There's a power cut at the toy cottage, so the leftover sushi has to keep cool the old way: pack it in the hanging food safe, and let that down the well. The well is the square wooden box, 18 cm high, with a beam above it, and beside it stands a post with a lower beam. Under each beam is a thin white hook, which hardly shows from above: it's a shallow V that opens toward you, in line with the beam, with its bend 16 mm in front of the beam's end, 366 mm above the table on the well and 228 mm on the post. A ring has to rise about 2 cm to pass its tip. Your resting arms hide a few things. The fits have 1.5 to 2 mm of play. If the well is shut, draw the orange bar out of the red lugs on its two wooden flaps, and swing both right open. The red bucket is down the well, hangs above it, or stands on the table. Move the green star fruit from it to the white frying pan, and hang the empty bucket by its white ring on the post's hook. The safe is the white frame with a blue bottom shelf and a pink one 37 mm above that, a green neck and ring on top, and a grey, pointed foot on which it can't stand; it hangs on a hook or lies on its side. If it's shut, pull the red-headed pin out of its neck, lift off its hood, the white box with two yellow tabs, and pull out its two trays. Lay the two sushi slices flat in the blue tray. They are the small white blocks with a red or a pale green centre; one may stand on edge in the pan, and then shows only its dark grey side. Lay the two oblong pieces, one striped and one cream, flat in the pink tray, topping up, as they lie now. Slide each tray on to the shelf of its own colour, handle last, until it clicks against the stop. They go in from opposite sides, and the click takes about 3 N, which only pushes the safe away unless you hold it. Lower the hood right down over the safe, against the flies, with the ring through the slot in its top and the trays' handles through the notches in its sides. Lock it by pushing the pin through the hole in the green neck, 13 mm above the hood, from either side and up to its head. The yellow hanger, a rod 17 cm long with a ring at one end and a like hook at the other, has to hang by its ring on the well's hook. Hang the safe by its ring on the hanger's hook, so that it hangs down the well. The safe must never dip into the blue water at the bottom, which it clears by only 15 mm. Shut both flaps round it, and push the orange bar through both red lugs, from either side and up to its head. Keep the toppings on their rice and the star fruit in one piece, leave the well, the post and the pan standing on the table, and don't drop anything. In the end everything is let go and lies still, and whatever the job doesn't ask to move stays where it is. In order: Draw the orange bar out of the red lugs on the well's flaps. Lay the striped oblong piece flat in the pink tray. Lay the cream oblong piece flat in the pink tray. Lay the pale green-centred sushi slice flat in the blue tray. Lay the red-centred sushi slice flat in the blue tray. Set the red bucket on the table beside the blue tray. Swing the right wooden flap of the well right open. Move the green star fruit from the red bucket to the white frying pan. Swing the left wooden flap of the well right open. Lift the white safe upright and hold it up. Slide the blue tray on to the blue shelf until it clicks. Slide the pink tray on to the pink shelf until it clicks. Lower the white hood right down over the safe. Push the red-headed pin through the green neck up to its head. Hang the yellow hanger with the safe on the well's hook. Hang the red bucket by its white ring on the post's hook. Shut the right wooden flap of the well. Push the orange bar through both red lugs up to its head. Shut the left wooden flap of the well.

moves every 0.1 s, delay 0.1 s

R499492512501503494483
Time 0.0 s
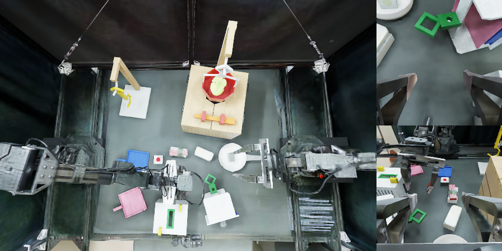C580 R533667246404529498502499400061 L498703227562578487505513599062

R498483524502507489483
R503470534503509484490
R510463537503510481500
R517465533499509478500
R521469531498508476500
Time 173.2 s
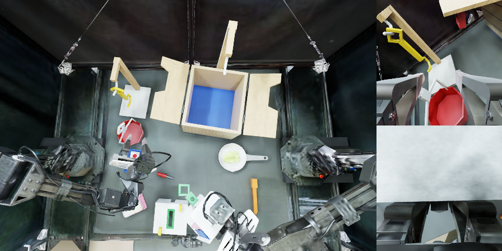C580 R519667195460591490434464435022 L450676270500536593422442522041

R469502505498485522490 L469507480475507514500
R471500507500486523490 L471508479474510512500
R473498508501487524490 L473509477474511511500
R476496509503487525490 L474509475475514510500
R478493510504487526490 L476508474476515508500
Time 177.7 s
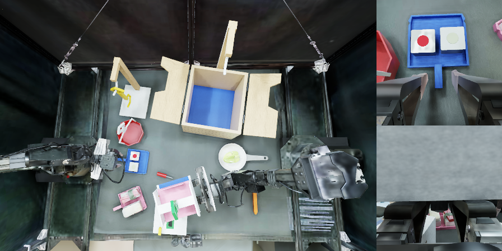C580 R486675217405483474527501404022 L427713249552585493515499599031

R500495502 L498513499498497502500
R500495501 L497513499498497503500
R500495502 L497513498498498503500
R500495501 L496510497498498503500
R500495502 L496507498497497502500
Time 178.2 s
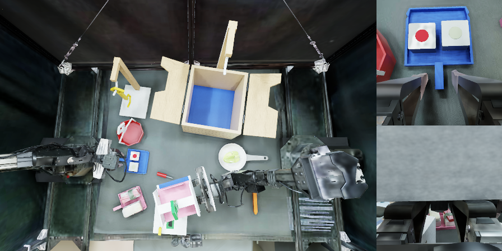C580 R486675217405483474527501404022 L427717249552585494514499599031

R500495501 L496505498498499502500
R500495502 L499501500498498501500
R500495502 L501498501499498500500
R499494502 L501499501
R500495502
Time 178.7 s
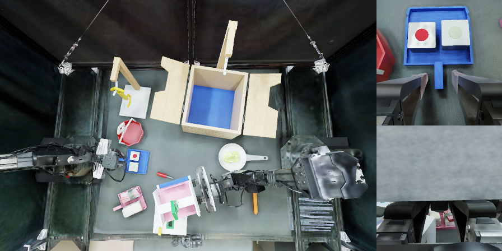C580 R486675217405483474527501404022 L427717249553585494513499599031

R500494502
R500495502
R500496501
R500496501
R500495502
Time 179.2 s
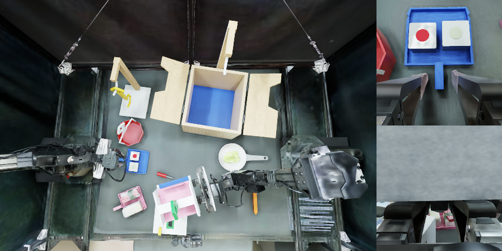C580 R486675217405483474527501404022 L427717249553585494513500599031

R500495502
R500495502
R500495501
R500495501
R500496502 L502499500
R500496501
R500496501
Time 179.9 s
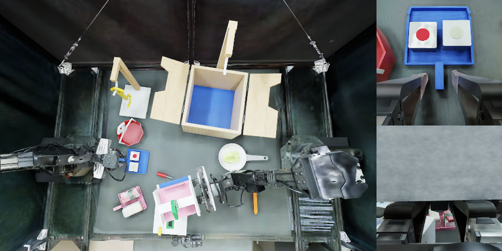C580 R486674217405483474526501404022 L427717249552585494512500599031

R500496501 L500500500500501500469
R500496500 L500499499500501499469
R500497500 L500500499500500500483
R500496501 L499500500500499500490
R500497500 L499500500500500500490
